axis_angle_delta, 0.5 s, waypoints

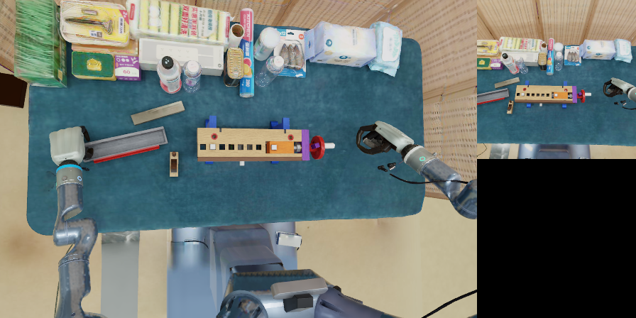R 420 -268 194, -22 77 -60, 94 0 -34, 0, tips -13 101 103, -34 106 135, -40 78 98, -55 78 85, -68 79 71. L 433 524 23, 7 -25 -96, 97 24 1, 23, tips -6 98 116, 12 116 145, 17 79 86, 33 80 75, 51 81 71. Camera 352 246 948, 4 -20 -98, -1 -98 20

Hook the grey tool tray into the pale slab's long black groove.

right position: 0.0 0.0 0.0; thumb: 0.0 0.0 0.0; index: 0.0 0.0 0.0
left position: 0.1 0.0 0.1; gripper: 0.0; thumb: -0.1 0.2 -0.8; index: -0.1 -0.7 -0.3; little: 0.0 0.0 0.0
